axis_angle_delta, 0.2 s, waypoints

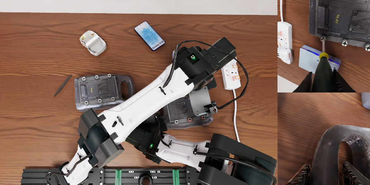R 244 -35 38, 79 -12 -61, 14 -92 36, 34. L 289 -162 210, 18 -31 -93, -19 92 -34, 20. Camera 64 34 792, 33 -1 -94, 0 -100 1

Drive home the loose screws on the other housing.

right position: 0.0 0.0 0.0; rotation: -0.31 0.85 0.42 0.9; gripper: 0.0
left position: -5.4 -1.2 2.1; rotation: -0.02 0.57 0.82 10.4; gripper: 0.0
